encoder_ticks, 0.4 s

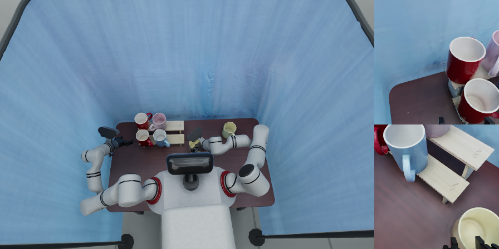R joints 53 90 -144 -116 -140 -74 235, 304 -47 127, 33 27 -91, 65 -76 1, 30. L joints 5 -88 67 109 113 81 -157, 355 353 202, 57 -23 -79, -37 -93 1, 62. Camera -191 22 1387, 46 -3 -89, -7 -100 -1
2653,3069,409,730,459,1209,4723,30,2102,1045,2811,3289,3334,2971,261,62

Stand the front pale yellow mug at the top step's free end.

2653,3125,380,846,431,1278,4688,31,2102,1045,2811,3289,3334,2971,261,63
